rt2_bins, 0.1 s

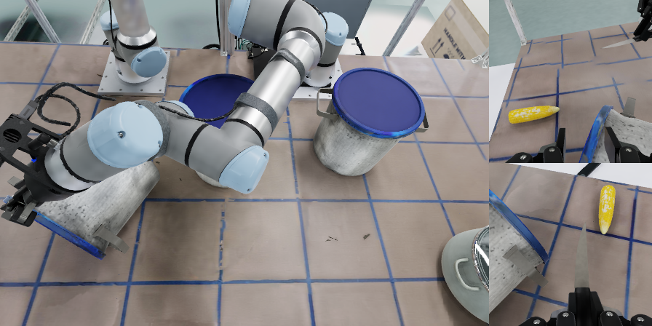R 529 -610 292, 53 14 -84, 26 -97 0, 17. L 680 -362 340, 4 -81 -58, -99 5 -14, 40. Camera 867 4 795, -49 6 -87, 2 100 6

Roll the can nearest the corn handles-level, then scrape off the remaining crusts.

0 130 125 102 128 128 128 254 128 128 128 128 128 128 140
